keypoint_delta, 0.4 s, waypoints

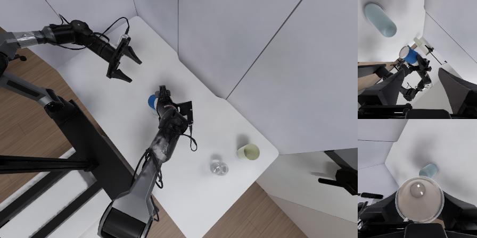R -63 605 237, -24 79 56, 10 60 -80, 72. L -171 540 345, 81 32 -49, 56 -66 50, 79. Camera 832, 0 96 27, 100 0 0

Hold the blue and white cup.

R504494499494448523443460548 L500500500
